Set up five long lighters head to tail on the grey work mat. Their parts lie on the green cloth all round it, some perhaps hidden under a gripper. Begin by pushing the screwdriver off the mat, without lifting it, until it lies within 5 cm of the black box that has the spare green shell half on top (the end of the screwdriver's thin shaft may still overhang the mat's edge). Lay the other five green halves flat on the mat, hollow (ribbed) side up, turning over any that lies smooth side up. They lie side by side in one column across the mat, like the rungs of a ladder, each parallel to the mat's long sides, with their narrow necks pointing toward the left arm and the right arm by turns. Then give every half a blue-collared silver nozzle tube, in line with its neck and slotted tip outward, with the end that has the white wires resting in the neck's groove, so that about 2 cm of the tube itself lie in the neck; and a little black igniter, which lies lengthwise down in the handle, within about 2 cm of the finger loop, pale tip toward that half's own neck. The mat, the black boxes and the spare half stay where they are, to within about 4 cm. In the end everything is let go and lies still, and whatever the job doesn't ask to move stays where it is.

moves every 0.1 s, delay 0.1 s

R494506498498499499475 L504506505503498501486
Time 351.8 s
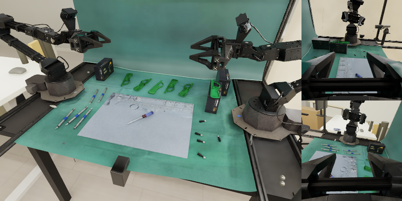C535 R535552401403503524523481595065 L454551426597499475475493403064

R487512496496498499475 L509514511506495503486
R475523493481497493486 L517525521522493509492
R466533491468498488500 L523534530536491516500
R461533489459502484500 L526535534545495522500
R460530488455505483500 L525533533548499525500
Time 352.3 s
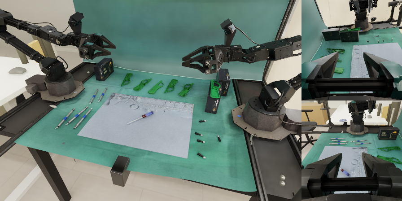C535 R526562400404519520521505598040 L459562432597519484481520404050

R461529488453510481500 L523529530546505526500
R474515493471508488500 L516517521529506518500
R476513493472510488500 L516516521526508520500
R472515492467516485500 L518520523528514525500
R468521491463521480500 L521524527533519530500
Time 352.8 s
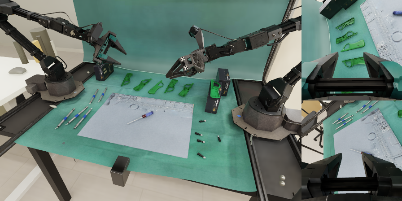C535 R514575397415552512543553573040 L468576442582557498455562436050

R468522491468523478500 L521526528530524532500
R468521492469526477500 L521527528528528534500
R468520492472530477500 L521528530522532534500
R468520490475533477500 L521529530518535534500
R468521490480536477500 L521532531511536533500
